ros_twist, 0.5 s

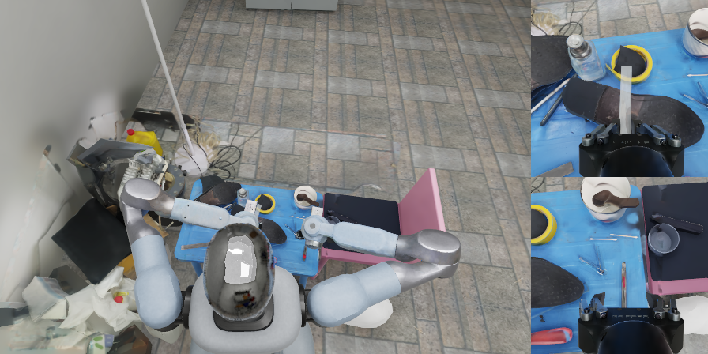R 323 -241 96, 23 -6 -97, -22 -98 1, 70. L 400 -8 72, 38 -8 -92, -27 -96 -3, 19. Camera -138 -39 1348, 52 -2 -85, -2 -100 1

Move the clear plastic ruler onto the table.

right_twist: {linear: {x: 0.000, y: 0.000, z: 0.000}, angular: {x: 0.00, y: 0.00, z: 0.00}}
right_gripper: {position: 0.070}
left_twist: {linear: {x: -0.001, y: 0.022, z: 0.048}, angular: {x: 0.02, y: 0.02, z: -0.22}}
left_gripper: {position: 0.006}
